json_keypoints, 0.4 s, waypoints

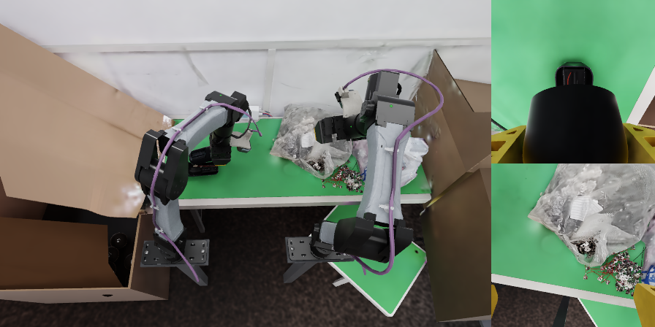R 258 -255 299, 49 13 -86, 17 -98 -5, 93. L 300 91 134, 6 17 -98, -99 -11 -7, 57. Camera -194 20 899, 51 -2 -86, -3 -100 1
{"right": {"points": [198.6, -271.0, 401.7, 248.2, -199.8, 301.4, 267.6, -311.0, 295.7]}, "left": {"points": [293.3, 70.5, 252.2, 261.7, 86.3, 131.2, 338.3, 94.9, 137.0]}}

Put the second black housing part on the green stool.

{"right": {"points": [173.2, -250.6, 351.2, 193.8, -142.1, 277.8, 265.9, -227.1, 259.2]}, "left": {"points": [256.2, 76.2, 285.4, 215.6, 30.7, 176.9, 281.1, 33.3, 171.3]}}
